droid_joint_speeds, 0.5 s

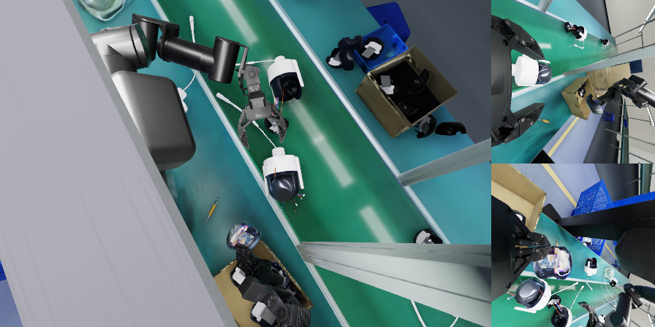R joints -23 -90 62 -105 -11 -49 56, 157 -263 287, -35 64 -68, 77 61 19, 3. L joints -4 45 -23 -123 4 21 -63, 320 39 288, -1 -80 -59, -99 10 -11, 103. Camera 183 -213 1206, 6 23 -97, 97 -26 0

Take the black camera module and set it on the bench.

[0.02, 0.04, 0.02, 0.01, -0.16, -0.02, -0.05, 1.00, 0.15, 0.01, 0.11, -0.05, 0.10, -0.13, 0.04, 0.00]
